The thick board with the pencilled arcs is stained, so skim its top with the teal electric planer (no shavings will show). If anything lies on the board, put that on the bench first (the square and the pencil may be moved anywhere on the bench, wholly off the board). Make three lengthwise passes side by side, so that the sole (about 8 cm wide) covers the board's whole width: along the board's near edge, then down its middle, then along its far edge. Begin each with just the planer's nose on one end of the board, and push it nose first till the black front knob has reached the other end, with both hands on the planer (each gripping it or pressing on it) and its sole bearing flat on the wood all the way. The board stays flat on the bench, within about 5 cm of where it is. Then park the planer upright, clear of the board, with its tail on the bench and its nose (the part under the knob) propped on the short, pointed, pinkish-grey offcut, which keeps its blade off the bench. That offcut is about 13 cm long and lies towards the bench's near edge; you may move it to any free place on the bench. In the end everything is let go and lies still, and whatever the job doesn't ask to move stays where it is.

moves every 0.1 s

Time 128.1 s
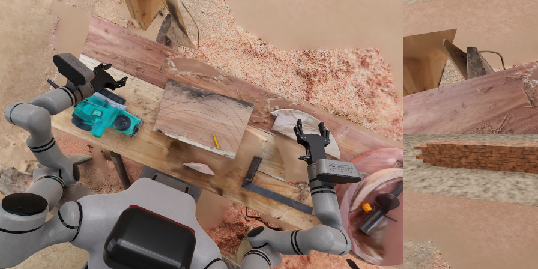C595 R584673242511560579599502485064e545660153 L429701285537582544576500435065e398662206

R496501498498499500460
R491502497497498500460
R481503494493496499469
R472505490490495498488
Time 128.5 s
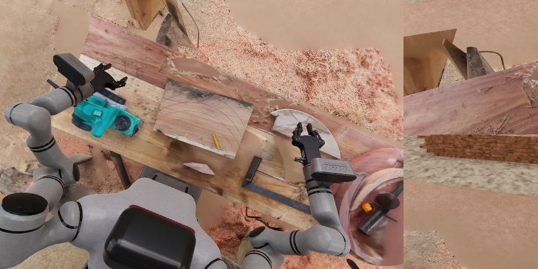C595 R578675239508565575599501489024e547659153 L429701285537582544576500435065e398662206

R468505488488494497500e513494500
R467506487487493498500e516492503
R476504489489494497500
R475504490490494497500
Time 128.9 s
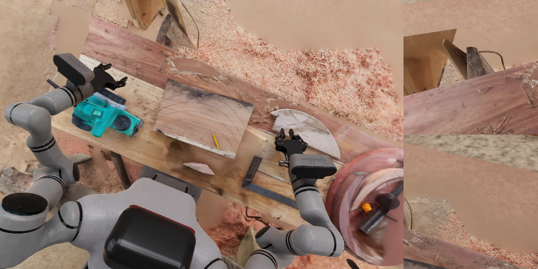C595 R566677235504577564600498497023e552656155 L429701285537582544576500435065e398662206

R470506489488494498500
R474504491490494498500
R475503491490494497500e518486511
R470505488488494498500e521483515
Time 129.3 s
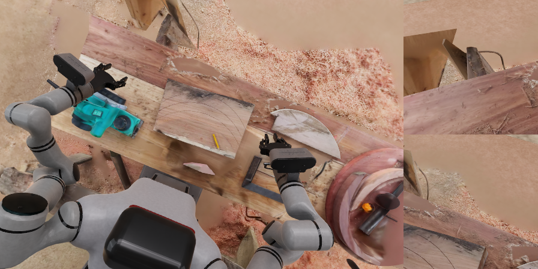C595 R554680230500586550600497505023e556653162 L429701285537582544576500435065e398662206

R476503490490493497500
R476503491490494497500
R470505489488493498500
R473503492491493498500e510484521
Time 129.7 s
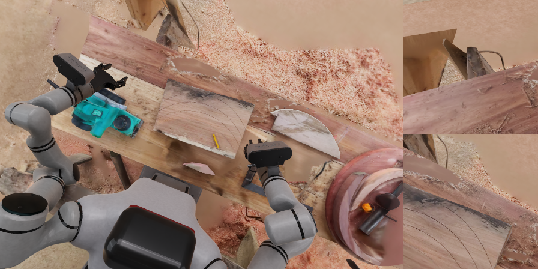C595 R543682226499593536599496514023e559648172 L429701285537582544576500435065e398662206

R475504490490494498500
R472505488488494498500
R475503491490493498500
R475503491491493498500
